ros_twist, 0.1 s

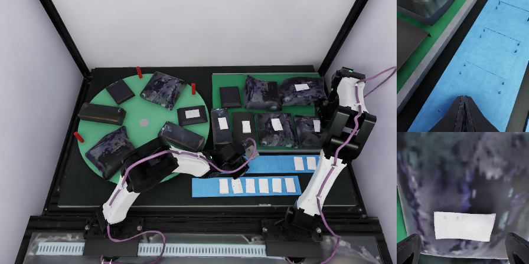R 399 -466 81, -2 0 -100, -100 -3 2, 73. L 250 -168 16, 34 -64 -69, -88 -47 0, 0. Camera -166 -7 965, 51 2 -86, 2 -100 -2

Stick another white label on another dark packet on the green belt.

right_twist: {linear: {x: -0.182, y: 0.094, z: 0.059}, angular: {x: -0.41, y: 0.08, z: -0.03}}
right_gripper: {position: 0.067}
left_twist: {linear: {x: -0.006, y: 0.000, z: 0.000}, angular: {x: 0.00, y: 0.00, z: 0.00}}
left_gripper: {position: 0.000}
